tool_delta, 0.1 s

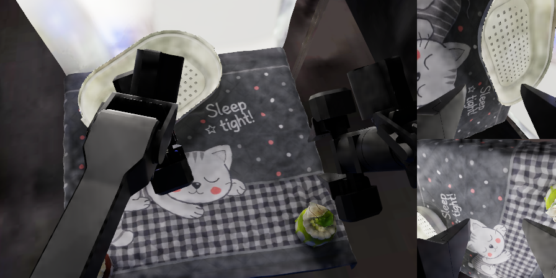R 178 548 249, -26 91 33, 23 39 -89, 55. L -83 543 301, -5 84 54, -34 -52 78, 57. Camera 691, 0 89 46, 100 0 0

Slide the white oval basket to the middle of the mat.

R501482498505497524498 L474509543499499472499
